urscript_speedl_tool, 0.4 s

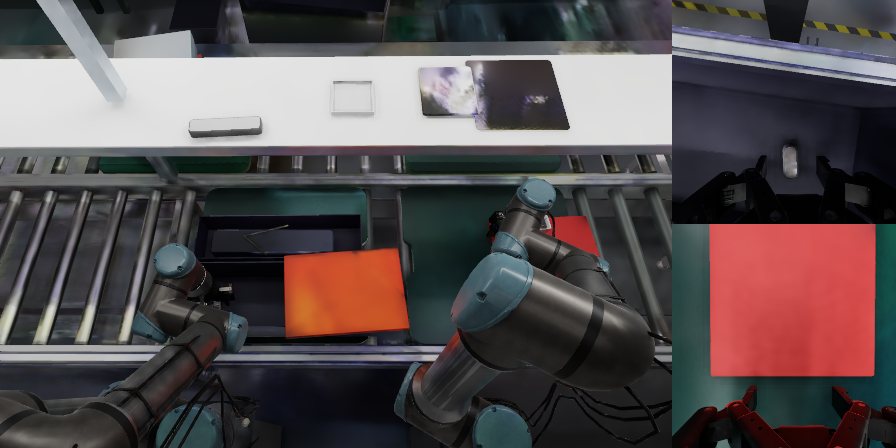R 416 1115 473, 0 100 0, 4 0 -100, 86. L -345 1123 330, 0 100 1, -99 0 -14, 62. Camera 1153, -2 89 45, 100 2 0

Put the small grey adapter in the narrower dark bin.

speedl(in_tool([0.000, 0.000, 0.000, 0.00, 0.00, 0.00]), a=5) # right
rq_move(4) # right
speedl(in_tool([0.000, -0.001, 0.011, 0.00, 0.01, -0.01]), a=5) # left
rq_move(191) # left
